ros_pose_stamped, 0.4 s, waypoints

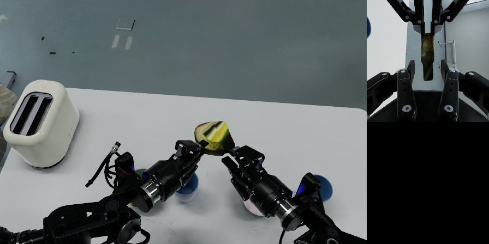R 413 -50 256, 76 58 -27, 34 0 94, 44. L 429 9 251, 74 -62 -27, 34 -1 94, 12. Camera 107 33 911, 51 4 -86, 7 -100 0
right_pose: {position: {x: 0.4128, y: -0.0496, z: 0.2563}, orientation: {x: 0.426, y: 0.674, z: 0.566, w: 0.209}}
right_gripper: {position: 0.0439}
left_pose: {position: {x: 0.4291, y: 0.0092, z: 0.2506}, orientation: {x: 0.682, y: 0.413, z: 0.197, w: 0.571}}
left_gripper: {position: 0.0119}

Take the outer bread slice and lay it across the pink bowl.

right_pose: {position: {x: 0.4272, y: -0.0376, z: 0.2516}, orientation: {x: 0.424, y: 0.675, z: 0.566, w: 0.210}}
right_gripper: {position: 0.0437}
left_pose: {position: {x: 0.4291, y: 0.0092, z: 0.2505}, orientation: {x: 0.682, y: 0.413, z: 0.197, w: 0.570}}
left_gripper: {position: 0.0000}
